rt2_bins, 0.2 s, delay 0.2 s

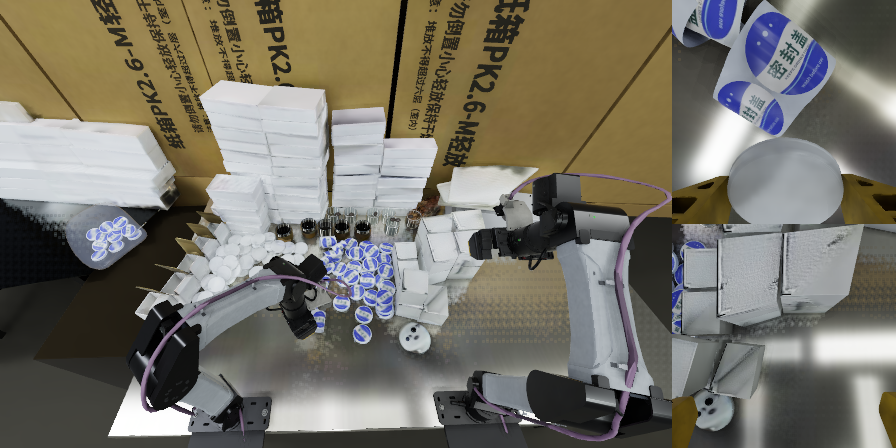R 269 -352 307, 47 1 -88, 0 -100 -1, 94. L 199 137 86, -1 0 -100, -84 -54 1, 54. Camera -95 18 826, 66 1 -75, -2 -100 -3

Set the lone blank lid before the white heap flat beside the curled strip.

0 128 128 128 128 128 128 0 119 113 128 127 128 123 125
